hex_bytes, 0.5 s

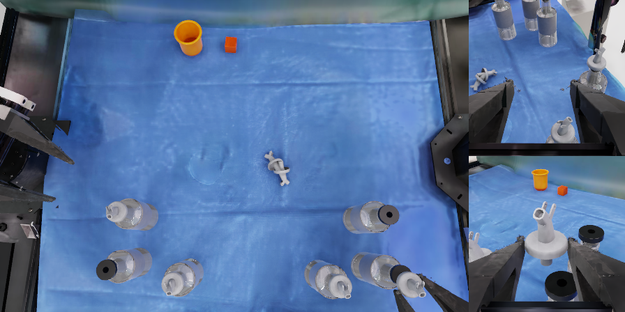R 222 479 -69, -54 3 84, 84 3 53, 32. L -230 382 69, 88 33 -33, -37 6 -93, 42. Camera 680, -3 97 24, 100 4 0

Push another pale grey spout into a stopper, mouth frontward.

7A28287F9818812816FFF800800800800800800616
